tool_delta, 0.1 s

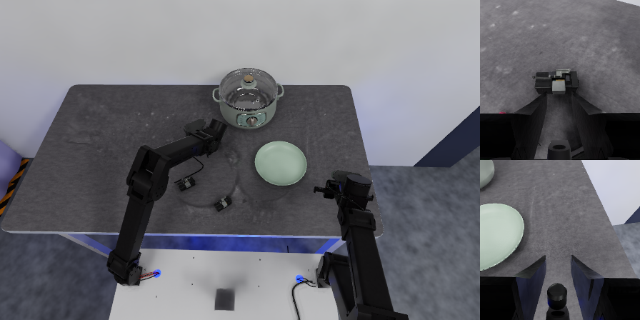R 319 801 389, 15 65 75, 98 0 -20, 31. L -179 895 652, -39 64 67, 87 1 50, 32. Camera 926, 0 86 52, 100 1 0

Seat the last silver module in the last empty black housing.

R500500500500500500501 L495499498500495500469
